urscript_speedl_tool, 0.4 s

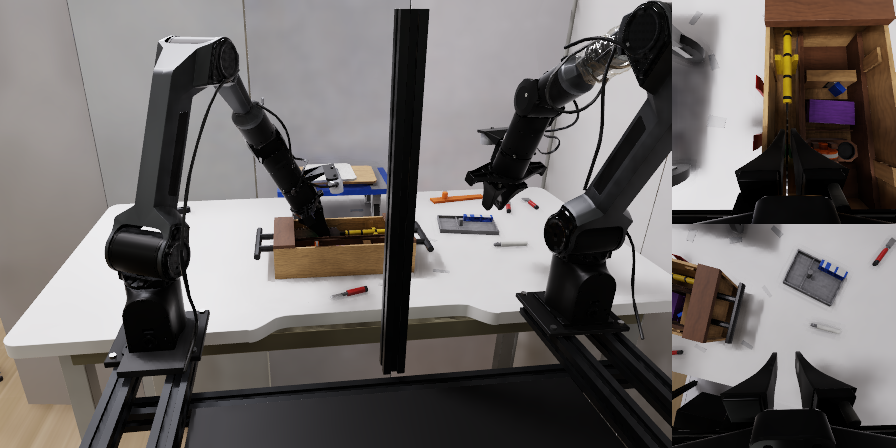R 298 345 886, -13 94 31, 93 1 38, 22. L -24 430 941, 49 87 6, 12 0 -99, 7. Camera 475, 0 40 92, 100 0 0

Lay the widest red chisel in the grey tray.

speedl(in_tool([0.000, 0.000, 0.000, 0.00, 0.00, 0.00]), a=5) # right
rq_move(198) # right
speedl(in_tool([0.014, -0.001, -0.023, 0.00, 0.00, 0.00]), a=5) # left
rq_move(240) # left
